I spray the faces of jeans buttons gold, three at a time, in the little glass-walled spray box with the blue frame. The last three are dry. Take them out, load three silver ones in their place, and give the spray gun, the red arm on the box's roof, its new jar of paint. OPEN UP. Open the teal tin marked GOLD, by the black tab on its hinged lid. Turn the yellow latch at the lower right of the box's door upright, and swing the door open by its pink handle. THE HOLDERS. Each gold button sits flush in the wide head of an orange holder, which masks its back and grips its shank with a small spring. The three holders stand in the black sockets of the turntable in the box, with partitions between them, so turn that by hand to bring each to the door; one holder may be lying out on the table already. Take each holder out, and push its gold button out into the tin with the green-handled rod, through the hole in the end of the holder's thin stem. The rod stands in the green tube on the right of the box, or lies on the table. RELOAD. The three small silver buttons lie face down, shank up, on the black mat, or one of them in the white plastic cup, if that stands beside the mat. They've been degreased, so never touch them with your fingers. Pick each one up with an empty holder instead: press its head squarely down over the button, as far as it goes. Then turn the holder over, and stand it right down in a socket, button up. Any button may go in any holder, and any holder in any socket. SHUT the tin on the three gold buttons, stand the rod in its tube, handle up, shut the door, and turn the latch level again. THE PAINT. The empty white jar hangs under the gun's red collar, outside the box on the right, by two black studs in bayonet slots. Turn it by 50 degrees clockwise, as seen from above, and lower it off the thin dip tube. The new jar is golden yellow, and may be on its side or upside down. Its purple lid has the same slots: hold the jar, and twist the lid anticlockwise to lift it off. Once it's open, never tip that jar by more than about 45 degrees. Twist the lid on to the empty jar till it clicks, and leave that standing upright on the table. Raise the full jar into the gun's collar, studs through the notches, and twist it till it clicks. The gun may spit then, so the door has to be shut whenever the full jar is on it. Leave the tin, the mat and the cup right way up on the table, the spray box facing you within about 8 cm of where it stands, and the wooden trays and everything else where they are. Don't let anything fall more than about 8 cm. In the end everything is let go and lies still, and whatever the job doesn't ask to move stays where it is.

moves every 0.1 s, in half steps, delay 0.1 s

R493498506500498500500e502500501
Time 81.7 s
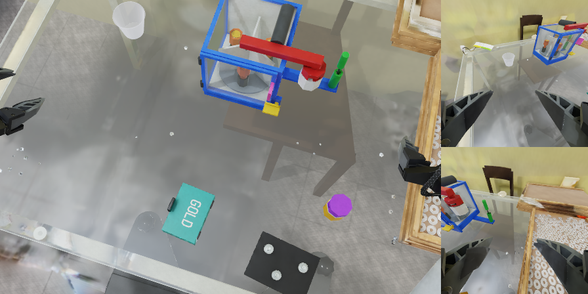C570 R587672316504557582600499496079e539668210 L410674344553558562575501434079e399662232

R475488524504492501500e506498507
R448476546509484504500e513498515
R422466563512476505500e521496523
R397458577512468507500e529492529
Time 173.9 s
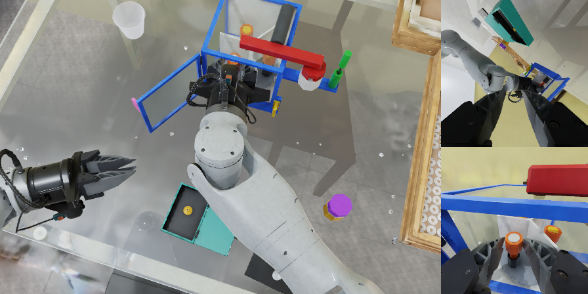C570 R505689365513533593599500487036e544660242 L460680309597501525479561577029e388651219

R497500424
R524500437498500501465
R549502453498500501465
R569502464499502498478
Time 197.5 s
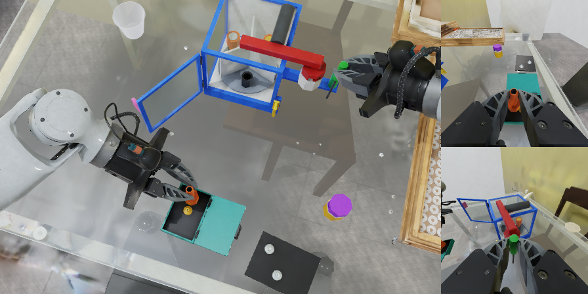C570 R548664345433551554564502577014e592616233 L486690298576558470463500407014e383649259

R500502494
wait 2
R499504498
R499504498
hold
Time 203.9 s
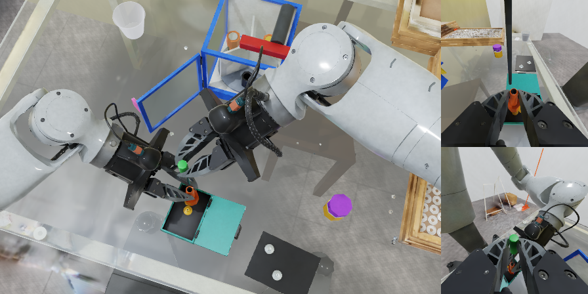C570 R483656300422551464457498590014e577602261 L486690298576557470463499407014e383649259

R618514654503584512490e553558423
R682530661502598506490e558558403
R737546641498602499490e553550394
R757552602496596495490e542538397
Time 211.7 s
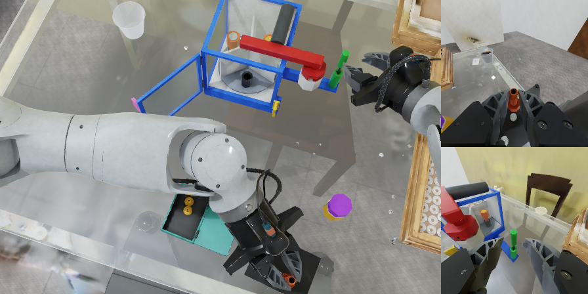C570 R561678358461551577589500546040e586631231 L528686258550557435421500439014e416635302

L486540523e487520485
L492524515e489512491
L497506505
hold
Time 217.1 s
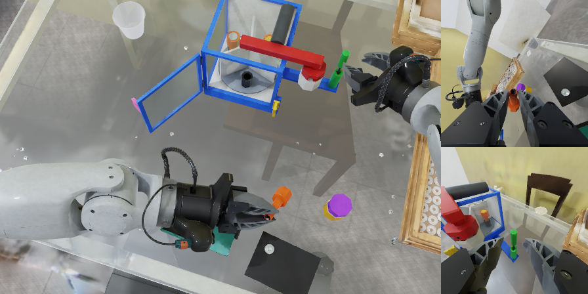C570 R561678358461551577589500546040e586631231 L521677286597525494475586456014e382638276

L499496498
hold
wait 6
L494508508502498501490e498498499
L483526534510490506490e491492498
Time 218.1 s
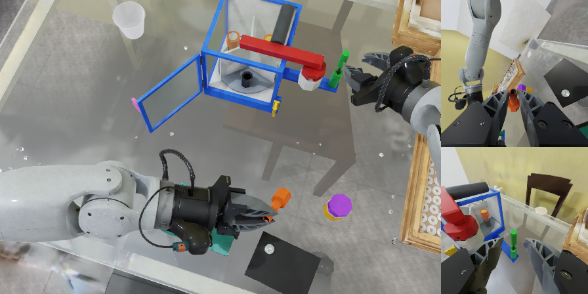C570 R561678358461551577589500546040e586631231 L520676285597524495476587457014e381638275

L462552571524478510490e485484498
L436568597537470513490e478474496
L411570610548466516490e473466493
L391558614559468517490e471462492
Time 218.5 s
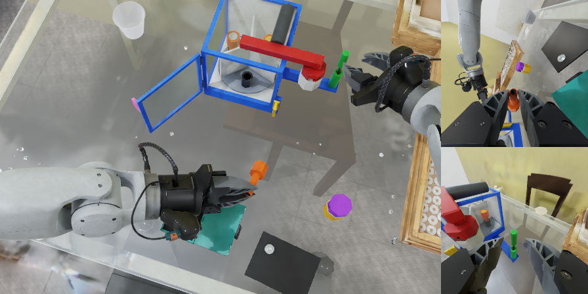C570 R561678358461551577589500546040e586631231 L511685301594529517477593472014e377634274

L379536601568476514490e470458490
L372514577574484512490e470454488
L378498545577496514490e471454487
L389486511574508512490e473454487
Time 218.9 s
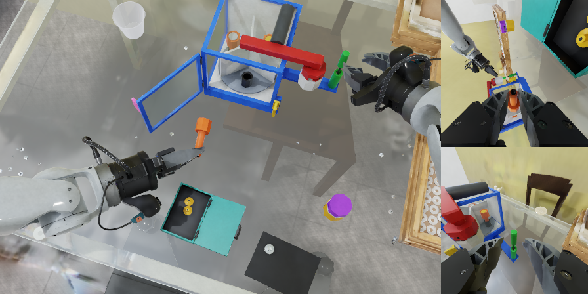C570 R561678358461551577589500546040e586631231 L487689319588519544471594519014e371625272

L401480480567516510490e477456486
L417486457559520510490e480460487
L433490446546524510490e484468488
L449496452533520507490e489474491
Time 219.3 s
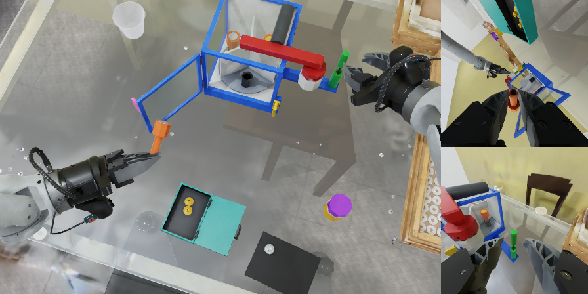C570 R561678358461551577589500546040e586631231 L469684314593504537472572564014e367617269

L467500472520512505490e495484495
L486502487507504502490e498494499
L496500501
hold
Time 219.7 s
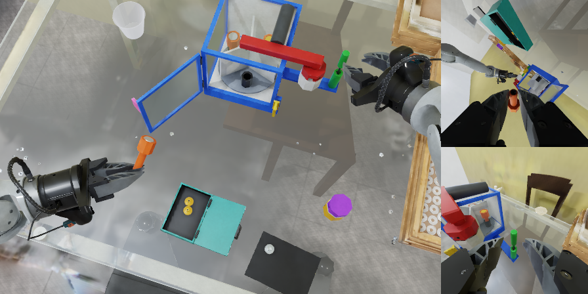C570 R561678358461551577589500546040e587631230 L463684308595502530475562574014e366614268

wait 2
R488468464
R477438427
R475422410
R472426406
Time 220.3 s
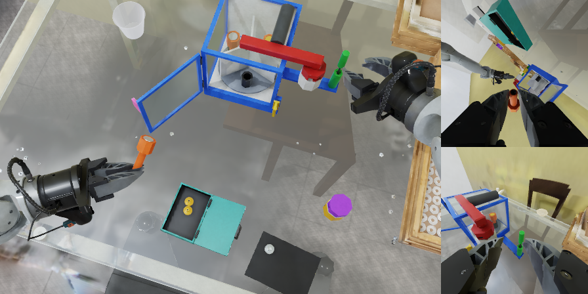C570 R558670349461550577589500545040e590628223 L463684308595502530475562574014e366614268

R484458444
R497490480
R503504497
hold
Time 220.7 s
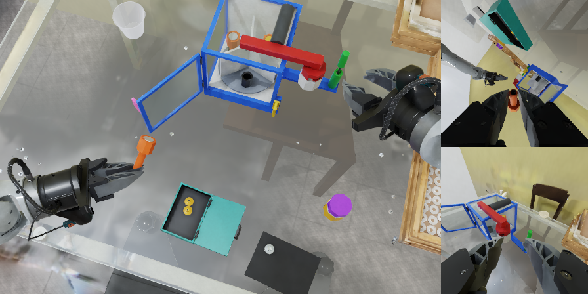C570 R555663340460550577589500546040e593622213 L463684308595502530475562574014e366614268

hold
hold
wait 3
R477510498496498507500e497506505
R414534491488492524500e489526520
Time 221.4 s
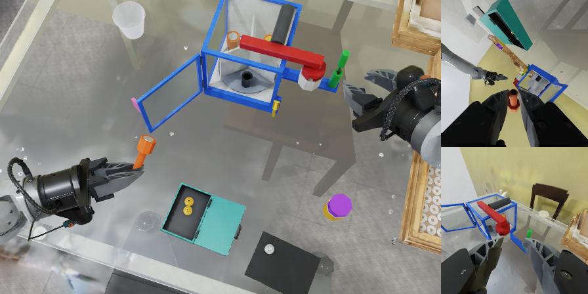C570 R555663340460550577589501546040e593623214 L463684308595502530475562574014e366614268

R331558475475484544500e477550538
R265568454465476560500e463566552
R229554431458470566500e452572559
R227534408455468562500e443572557
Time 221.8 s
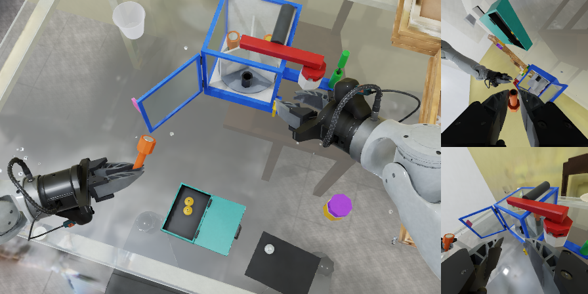C570 R520673334435546561576539552040e588632221 L463684308595502530475562574014e366614268

R252510400457468556500e442564552
R299494407464470543500e447550542
R379490439478480525500e466530526
R449494475493492510500e484512511
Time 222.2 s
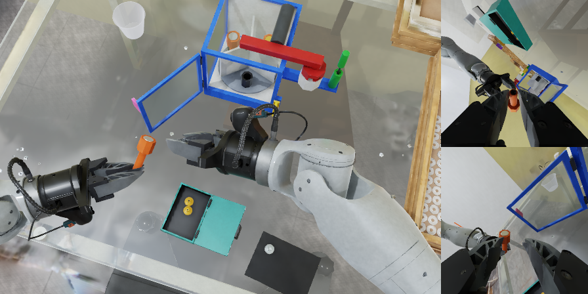C570 R475675316412532534546575548040e578643230 L463684308595502530475562574014e366614268

R488500493
R495500497
R497498497
hold
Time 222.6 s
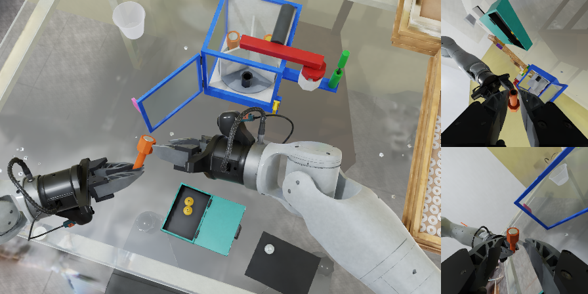C570 R472674314410530532543577547040e576645232 L463684308595502530475562574014e366614268

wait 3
R485504504
R476508509
R472508510
R485504506
R487502506
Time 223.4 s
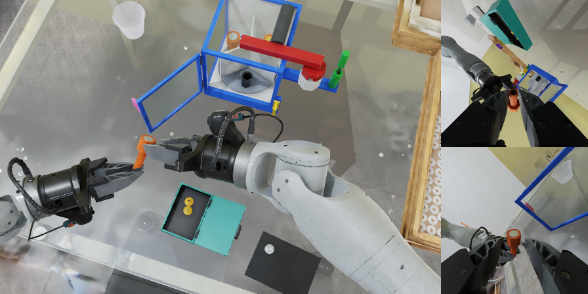C570 R468676315410530532542577547040e574646233 L463684308595502530475562574014e366614268

R488504508
R485504506
R489504505501500502500
R489502505
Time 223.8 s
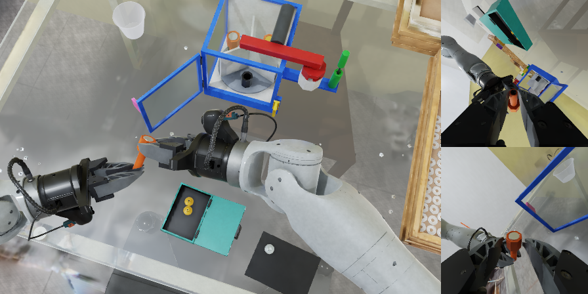C570 R465676316410530532542577547040e572647235 L463684308595502530475562574014e366614268

R489504505
R487504506
R493502504
R497500503500500500460
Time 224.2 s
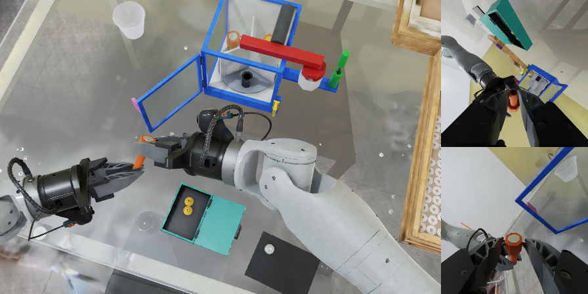C570 R463677316410529532541578547040e571648236 L463684308595502530475562574014e366614268

R501500502500500500460
R501498502500500500474
R499498502500500500475
R499498502500500500475
R501498502500500500475
R500498500
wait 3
L499500498500500500517
L499500498500500500517
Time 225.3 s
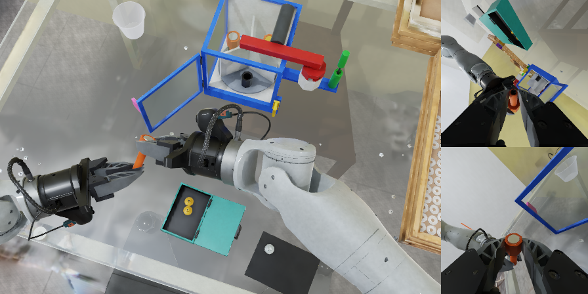C570 R463677316410529532542578547026e571648236 L463684308595502531475562574015e366614268

L499500498500500500513
hold
hold
hold
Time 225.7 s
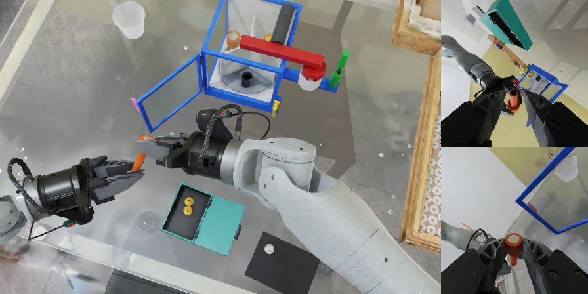C570 R463677316410529532541578547026e571648236 L463684308595502531475562574029e366614268

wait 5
R527502509
R553502518
R569506537506510490490
R564506542508518483490
R549502542511524480490
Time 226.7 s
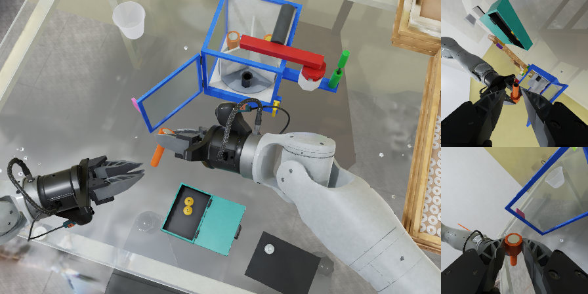C570 R473678321412532536546575547026e574645235 L463684308595502531475562574029e366614268

R541500542512526478490
R536498540512526478490
R538498539513528480490
R538500539513528480490
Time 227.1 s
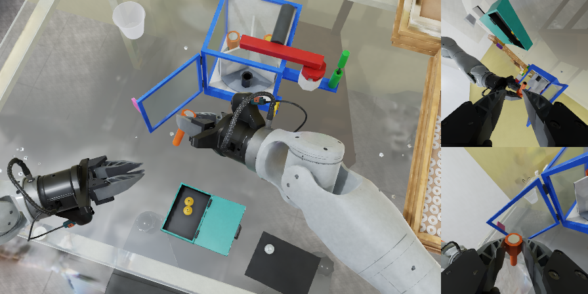C570 R482678330427541555566562542026e576644233 L463684308595502531475562574029e366614268

R536502538512526478490
R534500540512526478490
R532498539513526480490
R531500537513526480490
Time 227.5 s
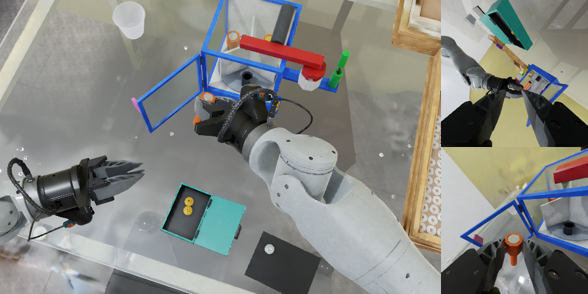C570 R491678339448546572583545531026e575645233 L463684308595502531475562574029e366614268

R529502537511526478490
R529502537511526478490
R530500539512526478490
R532502539512526478490
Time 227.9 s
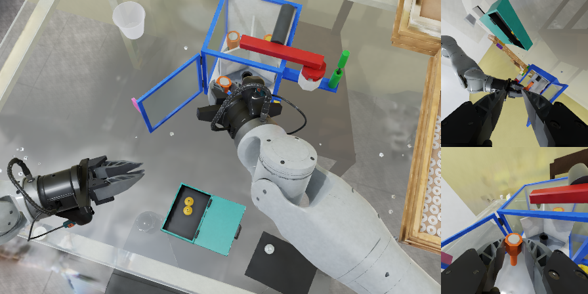C570 R499678348472546584595528517026e571648235 L463684308595502531475562574029e366614268

R530502539513526480490
R515504523507514488490
R512504520506512490490
R522502525506518486490
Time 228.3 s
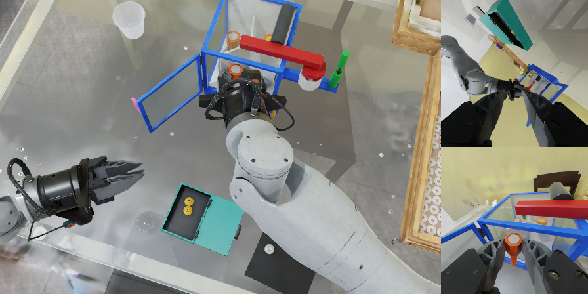C570 R505678354491542590599515503026e566650239 L463684308595502531475562574029e366614268

R517502524507516488490
R506502515504508493490
R508502512502508493490
R510500514504508493490
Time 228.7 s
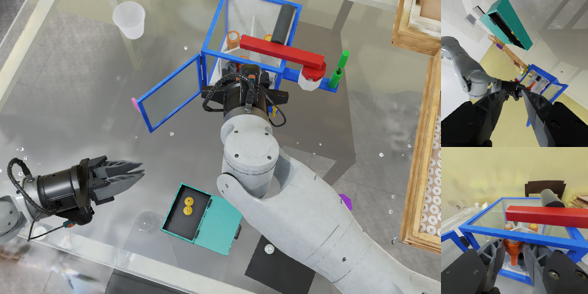C570 R509679358503539592600507494026e562651242 L463684308595502531475562574029e366614268

R508502512504508493490
R509504510503508495490
R505502509503506495490
R507500509503504495490
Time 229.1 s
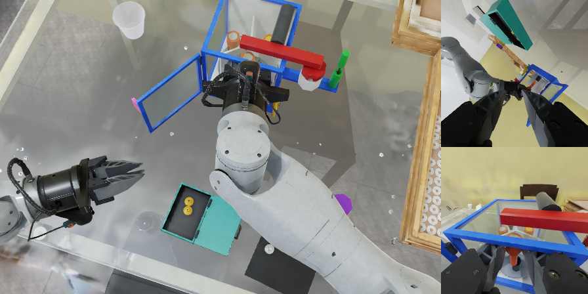C570 R511679361510536593599503489026e560652244 L463684308595502531475562574029e366614268

R505500509503504495490
R507500509503506495490
R501502504
hold
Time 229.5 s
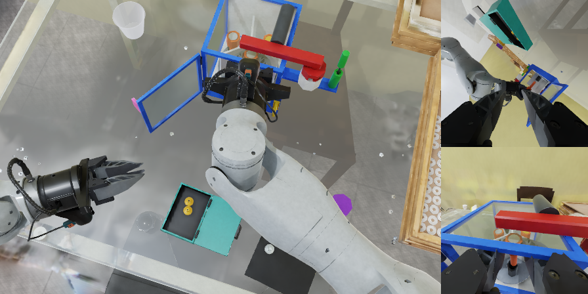C570 R513679362514534593599500485026e558652245 L463684308595502531475562574029e366614268

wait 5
R498502501
R498504499
R498506499
R497506497
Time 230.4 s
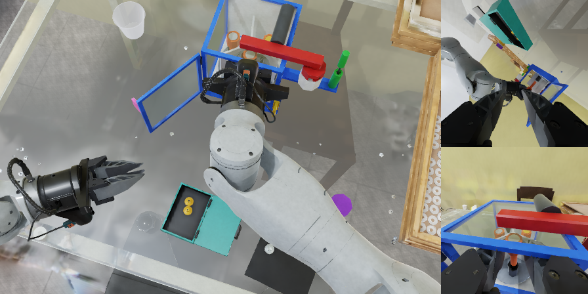C570 R512679362514534593599500485026e558652246 L463684308595502531475562574029e366614268

R497510497
R498514499
R498512499
R498510499
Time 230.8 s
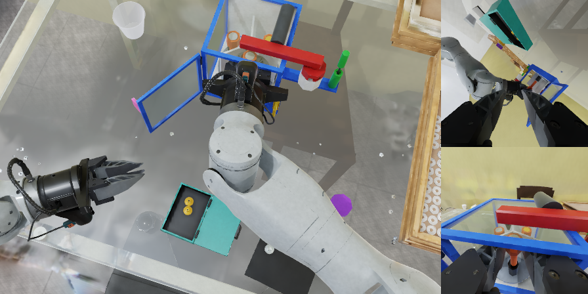C570 R512680362515534593599500485026e558652246 L463684308595502531475562574029e366614268

R498512499
R498510499
R498512501
R498512501
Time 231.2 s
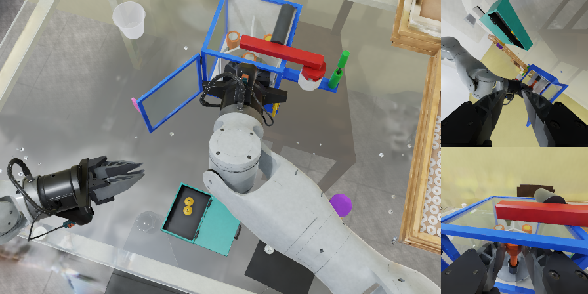C570 R512682362515534593599500485026e557652245 L463684308595502531475562574029e366614268

R500510500
R500510500
R500512500
R500510500
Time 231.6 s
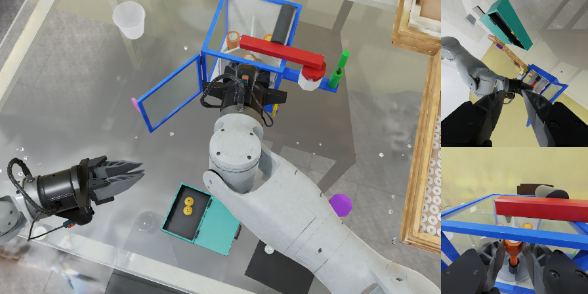C570 R512683363514534593599500485026e557653245 L463684308595502531475562574029e366614268

R499510498
R498512499
R498510499
R499510498
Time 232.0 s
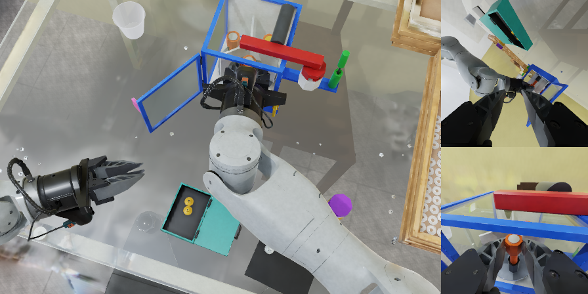C570 R512685363515534593599500485026e556653245 L463684308595502531475562574029e366614268

R498512501
R498512499
R499510498
R499512498
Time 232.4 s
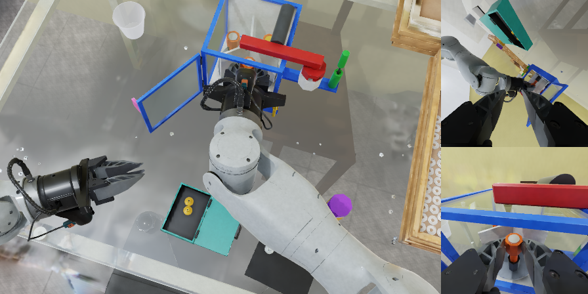C570 R512686363515534593599500485026e556653245 L463684308595502531475562574029e366614268

R499512498
R498512499
R498512499
R498510499
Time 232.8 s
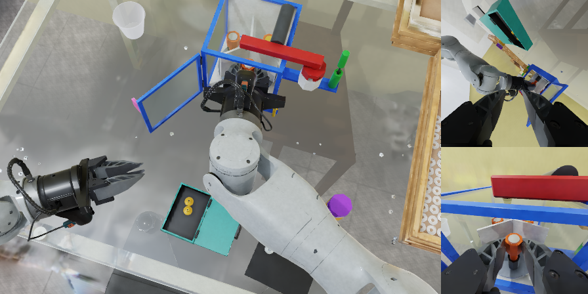C570 R512688363515534593599500485026e556654245 L463684308595502531475562574029e366614268

R498506499
R499506498
R499506498
R499506498
R499506498
R500506500
R500506500
R500500500
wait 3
R490500503
R479500506
R472498512500498500490
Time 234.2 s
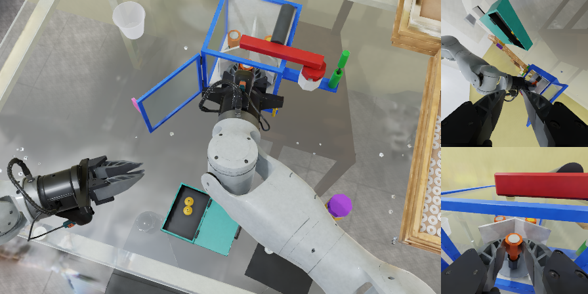C570 R511688363514534593599500485026e555654246 L463684308595502531475562574029e366614268

R475498515
R476498519502496499490
R479498521
R489500513502500499514
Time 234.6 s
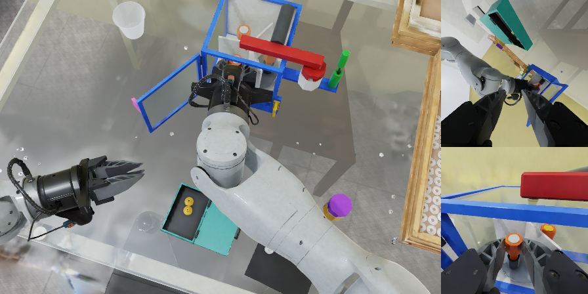C570 R506688366513534593599500487026e551654248 L463684308595502531475562574029e366614268

R497500505500500500511
R500498500500500500509
hold
hold
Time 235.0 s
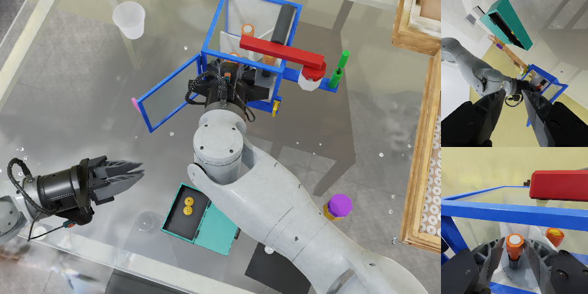C570 R504688367512534593599500487036e550654249 L463684308595502531475562574029e366614268

hold
R500498471
R498496440
R493502423
R519504436498498501465
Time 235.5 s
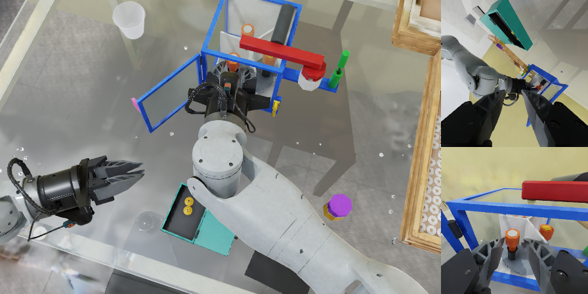C570 R505687362513533594599500486036e552655246 L463684308595502531475562574029e366614268

R546506450498498501465
R563508459498500501478
R562506462
R549504497
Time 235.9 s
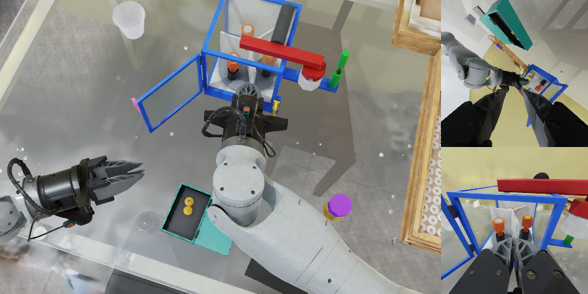C570 R514688350512534593599500487000e562654237 L463684308595502531475562574029e366614268

R534502532
R511496545
R491496542
R466498528
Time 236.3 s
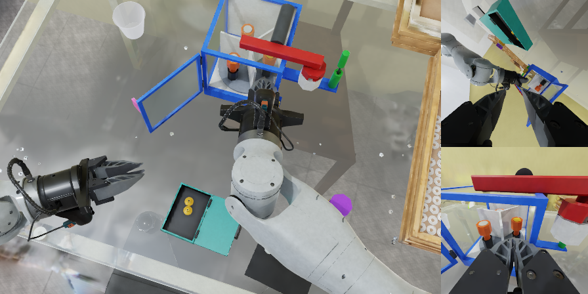C570 R519688355513534593599500487000e564653237 L463684308595502531475562574029e366614268

R456498521
R453500517
R453500517
R457500518
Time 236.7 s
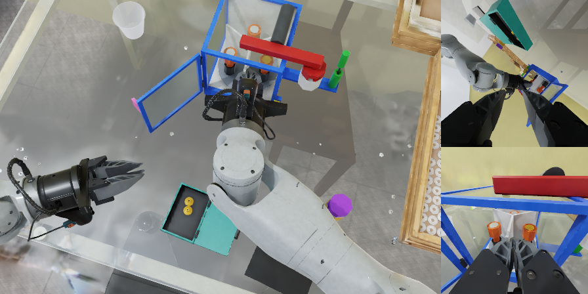C570 R511688359513534593599500486000e558654243 L463684308595502531475562574029e366614268

R460500520
R466500518
R471500514
R477500513
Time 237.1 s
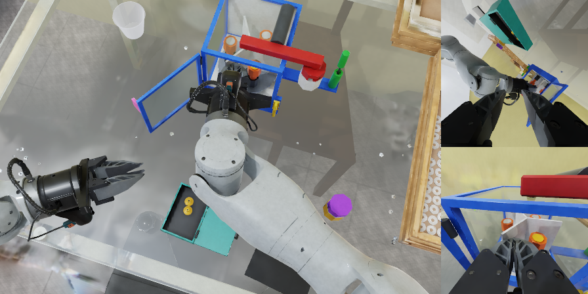C570 R505688363513534593599500486000e552654247 L463684308595502531475562574029e366614268

R479500512
R490498478
R496498449
R500506440
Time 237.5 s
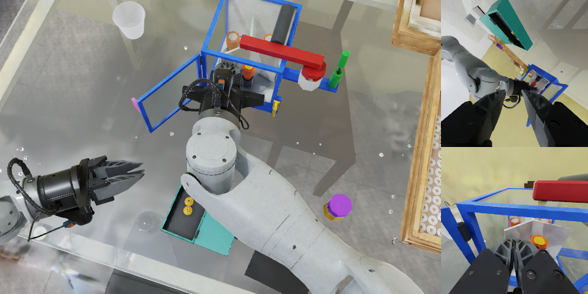C570 R502687361513533593599500486000e550655247 L463684308595502531475562574029e366614268

R500508463
R512504478500500500540
R522500483500502500540
R524500483500502500531
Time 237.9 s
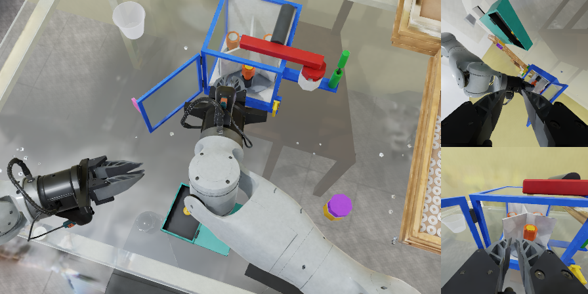C570 R504688355513533593599500487020e554656242 L463684308595502531475562574029e366614268

R519498486500502500512
R518498489
R512498492
R512500492
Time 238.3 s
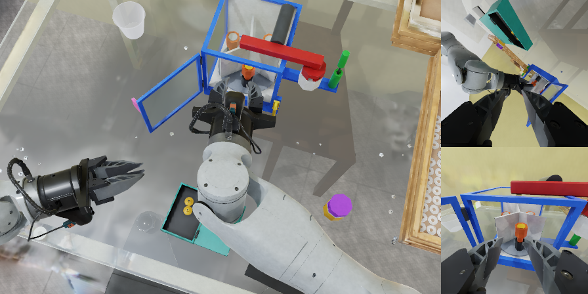C570 R507687352514533593599500486041e557656240 L463684308595502531475562574029e366614268

R510502493
R510502493
R510500493
R507500496
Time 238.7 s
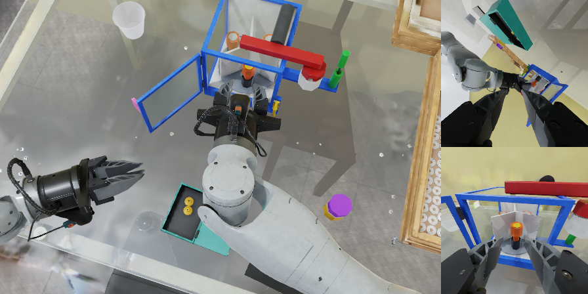C570 R509687351514533593599499485041e559655239 L463684308595502531475562574029e366614268

hold
hold
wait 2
R504502522
R509504545
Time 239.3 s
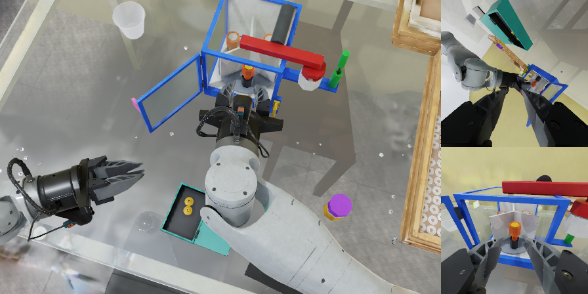C570 R510687351514534593599500486041e559655239 L463684308595502531475562574029e366614268

R512502559
R512500557
R508498537
R502496516500502500460
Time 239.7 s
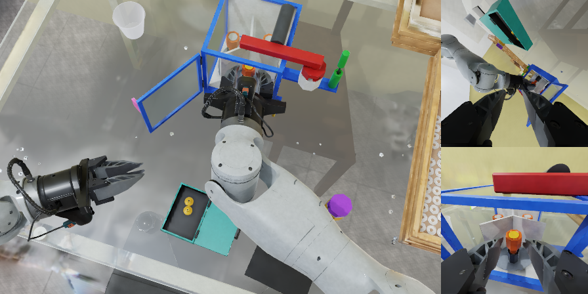C570 R512688361514534593599500486041e557654243 L463684308595502531475562574029e366614268

R497498505500502500460
R499498502500500500474
R499498502500500500475
R499498502500500500475
